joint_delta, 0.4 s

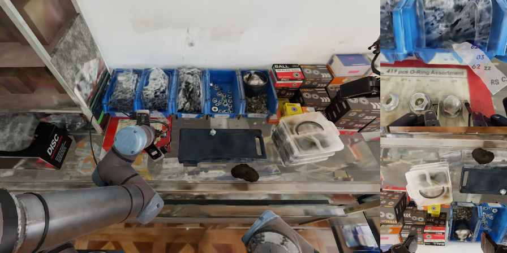R joints 45 -127 110 -95 -71 -41, 372 -366 433, 49 -1 -87, -1 100 -2, 87. L joints 47 -78 142 -181 -67 -217, 494 168 62, 56 0 -83, 0 -100 0, 37. Camera 79 3 765, 54 1 -84, 1 -100 -1

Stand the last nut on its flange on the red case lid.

R500500500500500500501 L472427491608516508501
